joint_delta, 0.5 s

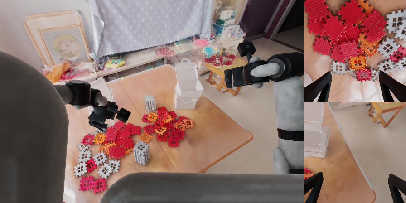R joints -3 23 10 -139 35 89 19, 546 -270 318, 73 -13 -68, 3 -98 21, 89. L joints -49 66 -69 -109 -16 18 -60, 433 256 154, 0 -1 -100, -96 27 0, 66. Torso joints 700. Base. Camera 63 61 680, 69 1 -72, 2 -100 0

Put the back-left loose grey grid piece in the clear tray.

L518540497562386241538502 B500500500
